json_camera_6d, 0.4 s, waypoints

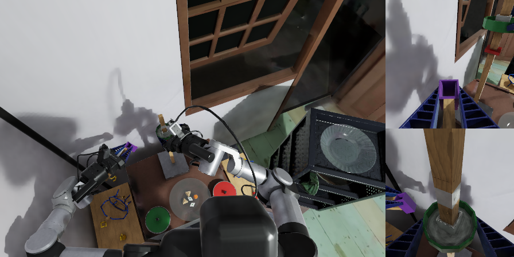R -121 13 1007, -72 -35 61, 63 -69 35, 76. L -294 81 1054, 57 -62 54, 82 49 -31, 29. Camera 1342, -1 -46 -89
{"right": {"position": [-0.121, 0.013, 1.007], "rotation": [-0.296, -0.637, -0.712, 0.634, -0.688, 0.353], "gripper": 0.076}, "left": {"position": [-0.294, 0.081, 1.054], "rotation": [0.077, -0.616, -0.784, 0.816, 0.491, -0.305], "gripper": 0.029}}

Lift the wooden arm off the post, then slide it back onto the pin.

{"right": {"position": [-0.121, 0.027, 1.034], "rotation": [-0.303, -0.633, -0.713, 0.630, -0.694, 0.348], "gripper": 0.035}, "left": {"position": [-0.294, 0.081, 1.053], "rotation": [0.086, -0.614, -0.785, 0.810, 0.501, -0.303], "gripper": 0.000}}
